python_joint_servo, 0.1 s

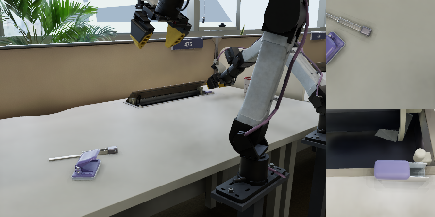R joints -23 145 114 -8 -13 -9, 624 -448 56, 78 -8 -62, -11 -99 -2, 74. L joints 13 77 98 -82 5 12, 277 278 322, 49 2 -87, 0 -100 -2, 94. Camera -340 845 380, 69 -67 -27, -69 -72 0
right.servo_j([-0.396, 2.536, 1.996, -0.143, -0.230, -0.164])
right.gripper.move(0.074)
left.servo_j([0.226, 1.340, 1.708, -1.437, 0.092, 0.210])
left.gripper.move(0.094)

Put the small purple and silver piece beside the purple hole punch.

right.servo_j([-0.405, 2.555, 2.063, -0.183, -0.197, -0.149])
